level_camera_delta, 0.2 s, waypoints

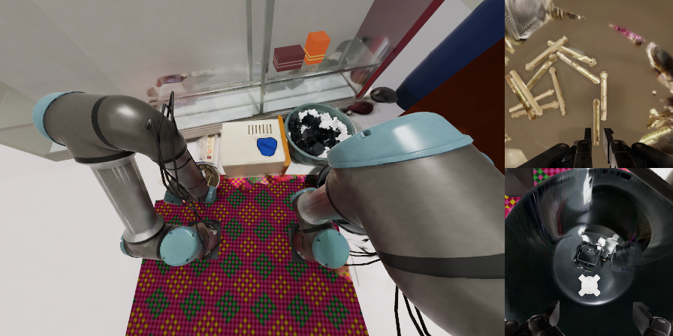R 582 653 151, 0 100 -1, 10 1 100, 87. L -375 906 234, -11 99 -5, 39 0 -92, 18. Camera 747, -1 93 38, 100 1 0

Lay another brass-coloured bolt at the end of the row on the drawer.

R500501500500500501501 L500512500500500500496
